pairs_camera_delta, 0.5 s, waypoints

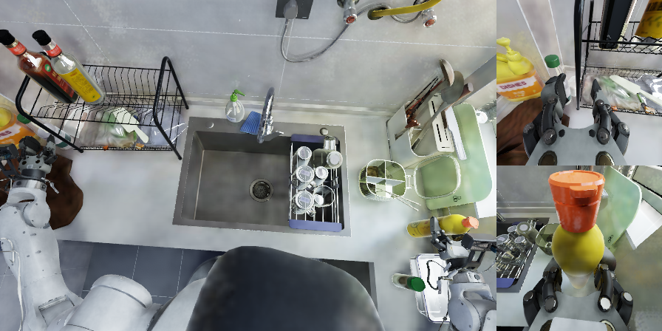R 580 162 741, 6 -85 52, 100 6 -1, 55. L -653 -83 793, -11 -92 39, 99 -10 4, 43. Camera 931, 0 -32 -95

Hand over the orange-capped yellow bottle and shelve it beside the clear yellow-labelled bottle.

R: position x=-38 y=-7 z=-16 rotation rx=+0.5 ry=-1.1 rz=-3.9 grip=-40 | L: position x=+27 y=+12 z=-7 rotation rx=-0.9 ry=+2.4 rz=+7.0 grip=+1
